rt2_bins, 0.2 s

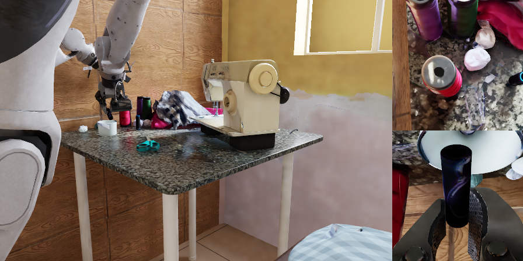R 340 177 89, 17 44 -88, -93 36 0, 15. L 457 243 192, 80 -12 -59, -15 -99 -1, 121. Camera -308 -807 250, 74 64 -20, 65 -76 0

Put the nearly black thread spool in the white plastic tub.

0 127 129 113 129 127 128 255 128 128 128 128 128 128 0
